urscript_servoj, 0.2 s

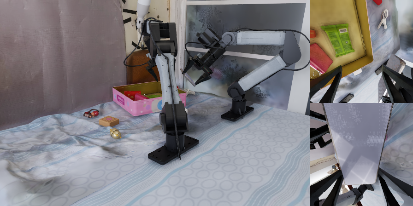R joints 17 41 39 -48 -19 69, 192 -113 168, 49 49 -72, -52 -50 -69, 76. L joints -36 130 131 -87 22 -8, 327 -89 162, -16 -35 -92, -46 -80 39, 90. Camera -494 851 455, 65 -69 -33, -73 -69 0
servoj([0.2943, 0.7105, 0.6816, -0.8376, -0.3385, 1.2111]) # right
rq_move(58) # right
servoj([-0.6314, 2.2685, 2.2950, -1.5118, 0.3900, -0.1331]) # left
rq_move(20) # left

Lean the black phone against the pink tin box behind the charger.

rq_move(166) # right
servoj([-0.5989, 2.1240, 2.1411, -1.4583, 0.6449, -0.0195]) # left
rq_move(35) # left
